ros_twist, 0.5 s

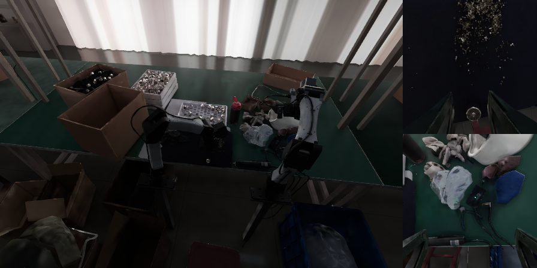R 275 -348 305, 48 0 -88, 0 -100 0, 98. L 203 36 77, 32 -6 -95, -18 -98 0, 40. Camera -490 0 918, 69 9 -72, 13 -99 0

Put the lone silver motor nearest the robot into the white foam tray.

right_twist: {linear: {x: 0.000, y: 0.000, z: 0.000}, angular: {x: 0.00, y: 0.00, z: 0.00}}
right_gripper: {position: 0.098}
left_twist: {linear: {x: -0.075, y: 0.000, z: -0.053}, angular: {x: 0.04, y: 0.01, z: -0.01}}
left_gripper: {position: 0.040}
